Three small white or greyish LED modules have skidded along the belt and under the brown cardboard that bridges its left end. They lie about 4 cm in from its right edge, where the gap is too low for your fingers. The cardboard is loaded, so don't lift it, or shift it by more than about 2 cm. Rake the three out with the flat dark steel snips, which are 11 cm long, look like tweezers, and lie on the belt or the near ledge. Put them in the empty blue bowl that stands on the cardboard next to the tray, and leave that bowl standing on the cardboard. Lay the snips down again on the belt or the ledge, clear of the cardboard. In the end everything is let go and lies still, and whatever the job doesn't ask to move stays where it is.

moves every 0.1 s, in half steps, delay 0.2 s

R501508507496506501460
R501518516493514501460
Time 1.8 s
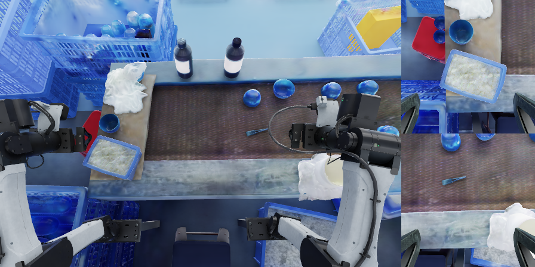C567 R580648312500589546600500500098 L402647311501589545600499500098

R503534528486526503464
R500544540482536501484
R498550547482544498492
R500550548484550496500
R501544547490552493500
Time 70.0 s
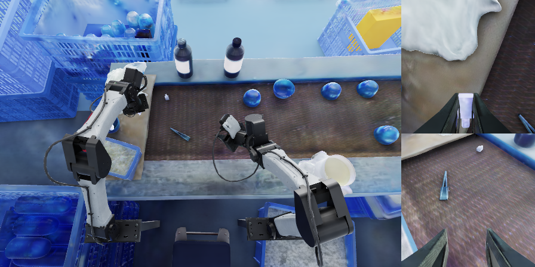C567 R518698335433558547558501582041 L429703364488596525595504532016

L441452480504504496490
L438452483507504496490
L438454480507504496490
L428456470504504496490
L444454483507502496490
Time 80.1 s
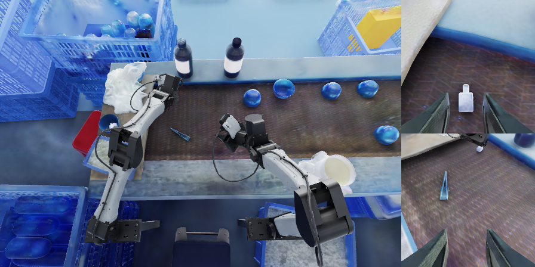C567 R518698335433558547558501582041 L455722396479576561595502530037

L506514503
L504514504
L506520503499504496500
L504524501496504496500
L503520500496504496500
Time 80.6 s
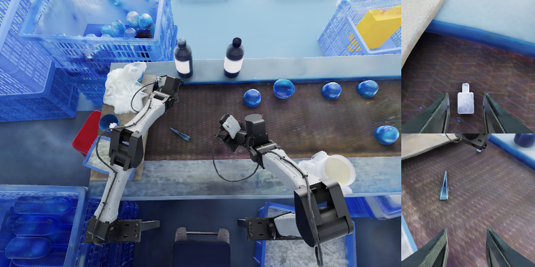C567 R518698335433558547558501582041 L455724395479577561595502530037

L501512501
L503502503
hold
hold
hold
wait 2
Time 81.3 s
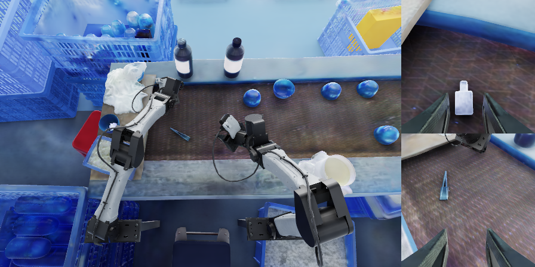C567 R518698335433558547558501582041 L456727395480578560596502529037

hold
hold
hold
hold
hold
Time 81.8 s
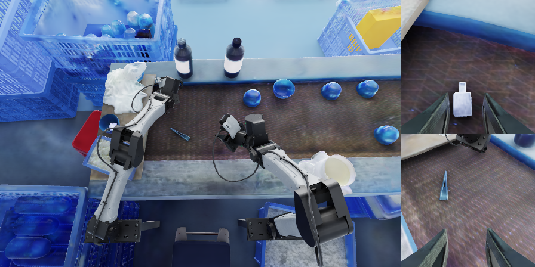C567 R518698335433558547558501582041 L456727396482578560596501528037

L499500499499500501463
L499500499499500501463
L499500499499500501485
L497500500501498501485
L497500500501498501485
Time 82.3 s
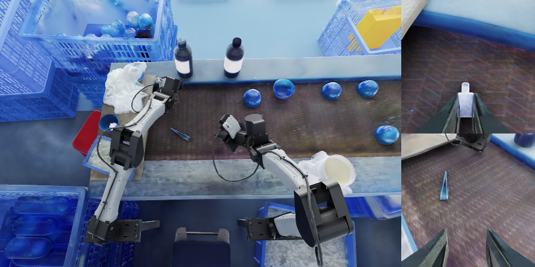C567 R518698335433558547558501582041 L456727396482578560596501528016

L497502494499498501490
L497506491496500501490
L493490479491500503490
L489476466486500503490
L486438452483500503490
L483402441480500500490
L485366445487500496490
L488334459497500491490
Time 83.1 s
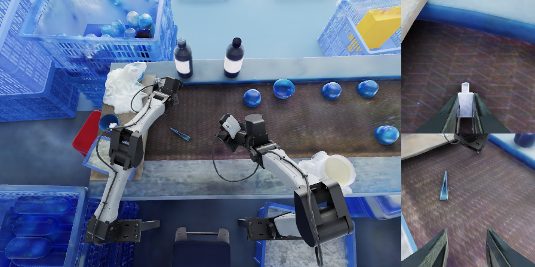C567 R518698335433558547558501582041 L455726391480582553596506527016

L492360474503500492490
L479380470501500490490
L466396466499502490490
L445412453494502491490
L432418449494502491490
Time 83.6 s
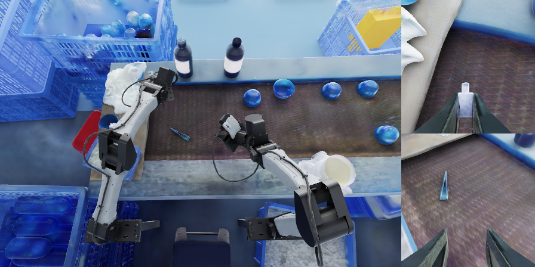C567 R518698335433558547558501582041 L452709386483585550596504526016

L438430454497504491490
L441442454496504493490
L442450453496506493490
L441454452496506493490
L435452452496506493490
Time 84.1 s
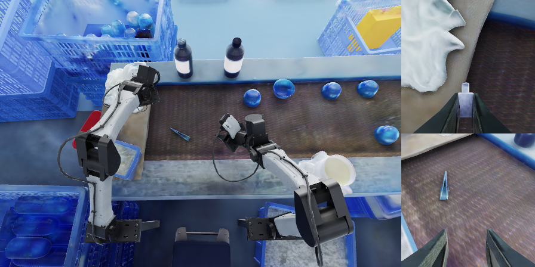C567 R518698335433558547558501582041 L438702377485589543596503527016

L434448453497504491490
L437450453496506493490
L437454447494506494490
L437456444494506494490
L438458443494506494490
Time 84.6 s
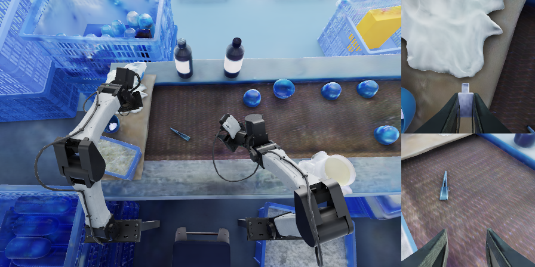C567 R518698335433558547558501582041 L423700368487593535596503527016

L435456446496504493490
L434456450497504494490
L438458452497504494490
L435468460500502494490
L434476467503500494490
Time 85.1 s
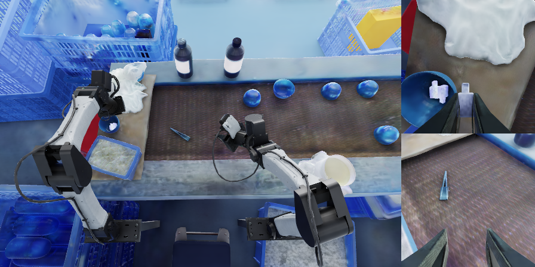C567 R518698335433558547558501582041 L406697359490596528596502528016

L455506474501500496490
L476524481
L497524494506504497490
L507518501507504496490
L508510506509504497490
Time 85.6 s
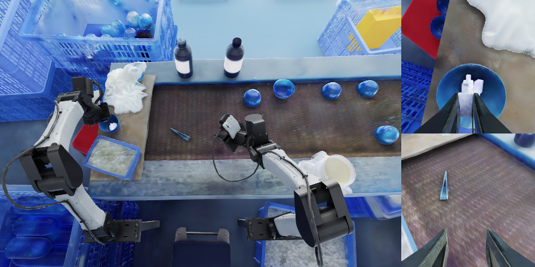C567 R518698335433558547558501582041 L395704352491597521595502530016

L511516503504504499490
L510518499
L510516499500502497490
L509520497
L510522496
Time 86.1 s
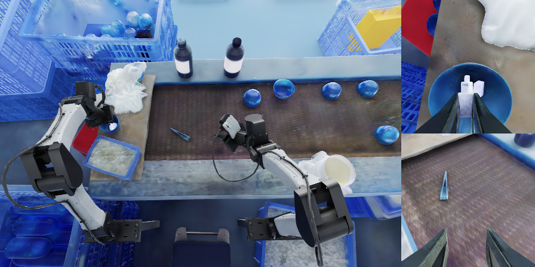C567 R518698335433558547558501582041 L395707352492597522596502529016

L510522496500502497490
L510520496497502497490
L510514499
L510510499
L508500500
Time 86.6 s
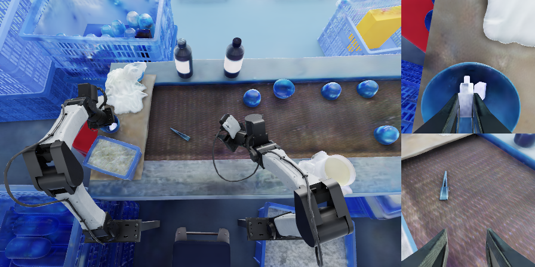C567 R518698335433558547558501582041 L395711351492598520596502529016

L508498500
L508498500
L508498500
L508498500
L506496500
L503494500
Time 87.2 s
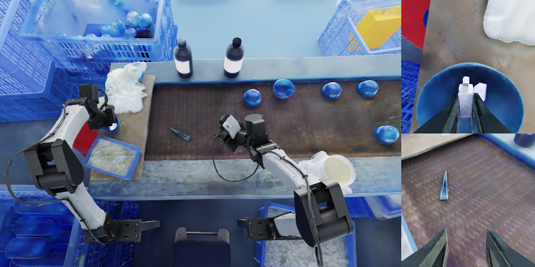C567 R518698335433558547558501582041 L395712351493598519596501529016

L501494501
L500492500
L499492501
L499492501
L499492501
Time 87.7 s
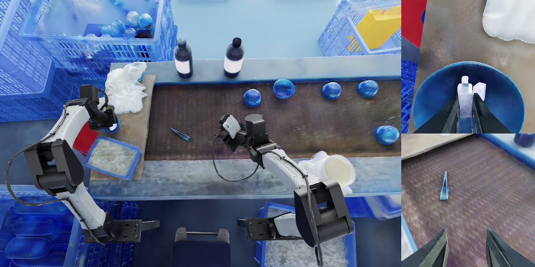C567 R518698335433558547558501582041 L396712351493598520596501529016

L501492501
L500492500
L500492500
L500494500
L499496501
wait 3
L500500500500500500514
L500500500500500500512
L500500500500500500510
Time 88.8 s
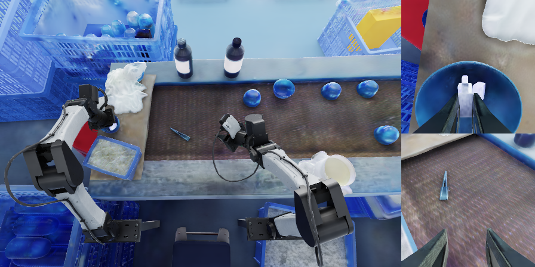C567 R518698335433558547558501582041 L396711351493598520596501529016

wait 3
L501502493497500500500
L503504486494500500500
L503488480490500499500
L503470472487500499500
L503434477490500499500
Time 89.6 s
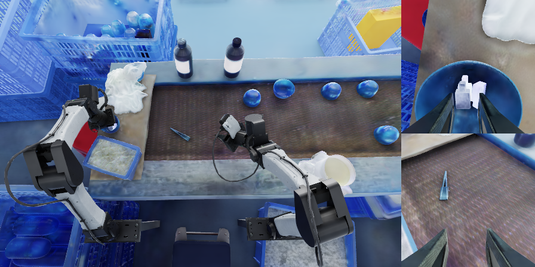C567 R518698335433558547558501582041 L396712351493598520596501529027

L501400490
L500380489
L500380477500500500500
L500390463500500500500
L497394460500500500500
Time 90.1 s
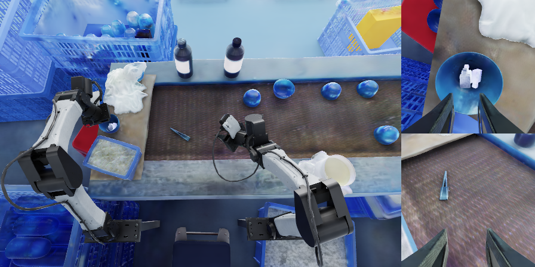C567 R518698335433558547558501582041 L396697350493598519596501529027

L499430470
L497462480
L497492483493498499500
L496504487493498499500
L496502493
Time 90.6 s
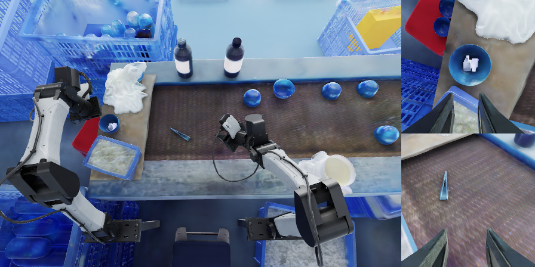C567 R518698335433558547558501582041 L396681347493597523596501528027

L496502496
L497502497
hold
hold
hold
